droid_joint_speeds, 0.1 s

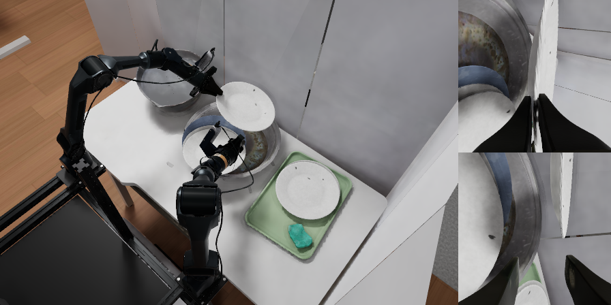R joints 39 93 -37 52 -35 -107, 372 -119 186, 88 17 -45, 48 -22 85, 41. L joints -8 119 -91 -67 49 0, 488 73 217, 36 -76 -53, 32 -44 84, 6. Camera -173 -561 1198, 42 37 -83, 66 -75 0

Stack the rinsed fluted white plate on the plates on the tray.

[0.16, 0.09, -0.02, 0.05, -0.25, 0.03, 0.60, -0.08, 0.20, -0.20, -0.06, 0.05, 0.12, 1.00]
